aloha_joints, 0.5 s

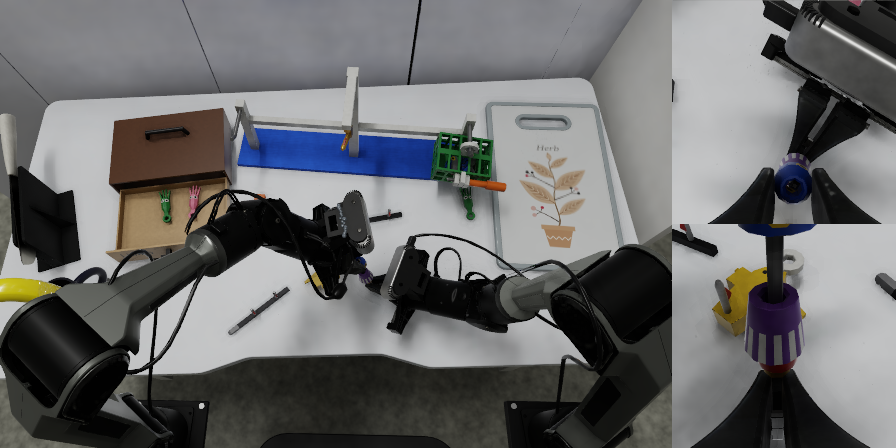R joints 31 108 -25 -38 -43 3, 237 -37 34, 31 76 -57, 93 -38 0, 5. L joints -36 98 -61 -39 39 71, 249 -4 126, 0 -57 -82, -98 -16 11, 20. Camera 3 -5 844, 40 4 -92, 0 -100 -4
[-0.636, 1.714, -1.064, -0.679, 0.689, 1.234, 0.20, 0.544, 1.888, -0.437, -0.662, -0.757, 0.058, 0.05]

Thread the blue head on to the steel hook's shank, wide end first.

[-0.645, 1.742, -1.027, -0.716, 0.635, 1.280, 0.00, 0.546, 1.891, -0.436, -0.671, -0.780, 0.042, 0.00]
